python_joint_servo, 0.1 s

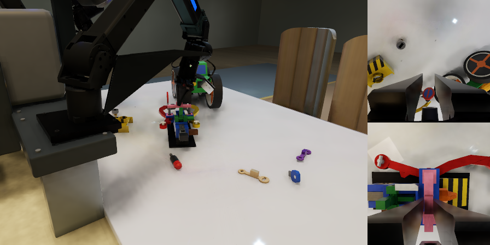R joints 25 142 103 -58 -11 55, 366 -43 111, -22 14 -96, 52 85 0, 11. L joints 10 64 29 -28 5 68, 247 278 224, 42 0 -91, 79 48 37, 18. Camera -146 -737 383, 56 74 -37, 79 -61 0
right.servo_j([0.438, 2.476, 1.789, -1.008, -0.185, 0.964])
right.gripper.move(0.011)
left.servo_j([0.171, 1.113, 0.510, -0.491, 0.095, 1.190])
left.gripper.move(0.018)

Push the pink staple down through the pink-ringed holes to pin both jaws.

right.servo_j([0.438, 2.477, 1.786, -1.000, -0.185, 0.964])
right.gripper.move(0.000)
left.gripper.move(0.017)
